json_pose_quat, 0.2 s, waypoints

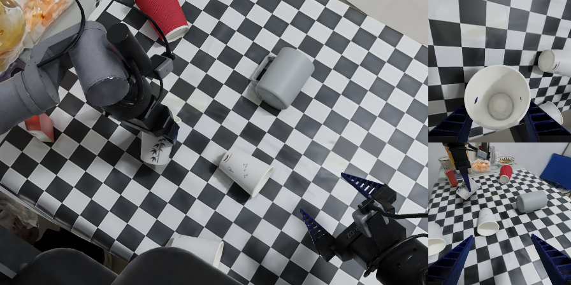R 357 -111 164, 30 86 -41, 94 -33 -1, 96. L 317 212 79, 3 -30 -95, 6 -95 30, 66. Camera 148 -10 1100, 20 12 -97, 51 -86 0
{"right": {"position": [0.357, -0.111, 0.164], "rotation": [0.316, -0.687, -0.485, -0.439], "gripper": 0.096}, "left": {"position": [0.317, 0.212, 0.079], "rotation": [0.153, 0.988, 0.034, 0.011], "gripper": 0.066}}

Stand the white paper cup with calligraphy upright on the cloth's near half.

{"left": {"position": [0.310, 0.195, 0.085], "rotation": [0.165, 0.983, -0.027, 0.070], "gripper": 0.062}}
